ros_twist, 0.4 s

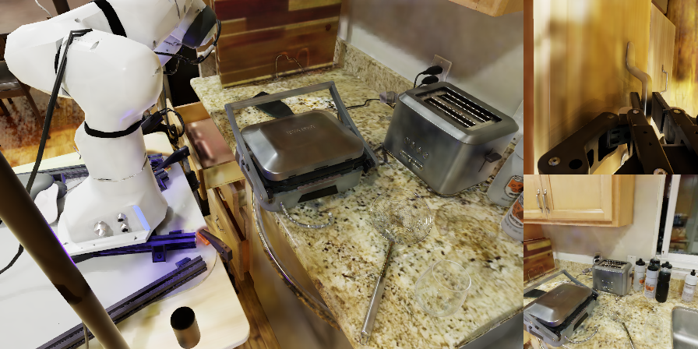R 170 466 -135, 52 -27 -81, -84 -2 -54, 12. Camera 38 -569 664, 31 67 -68, 91 -42 0

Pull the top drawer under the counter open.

twist: {linear: {x: -0.125, y: 0.001, z: 0.000}, angular: {x: 0.00, y: -0.01, z: 0.00}}
gripper: {position: 0.000}
